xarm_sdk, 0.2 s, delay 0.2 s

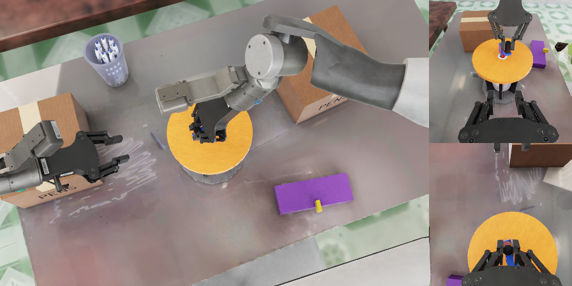R 377 -1 221, 1 51 -86, 100 -1 0, 14. L 383 140 241, 4 -93 -37, -100 -4 0, 31. Camera 117 51 1045, 27 -9 -96, -32 -95 0
right.set_servo_cartesian([376.9, -1.0, 221.3, 179.7, -30.4, 89.6])
right.set_gripper_position(159)
left.set_servo_cartesian([383.3, 140.5, 240.6, 179.4, -68.2, -87.0])
left.set_gripper_position(364)

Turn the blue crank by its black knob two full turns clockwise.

right.set_servo_cartesian([405.6, -5.3, 219.6, 180.0, -30.0, 89.4])
right.set_gripper_position(0)
left.set_servo_cartesian([383.3, 140.5, 240.5, 179.4, -68.2, -86.9])
left.set_gripper_position(378)
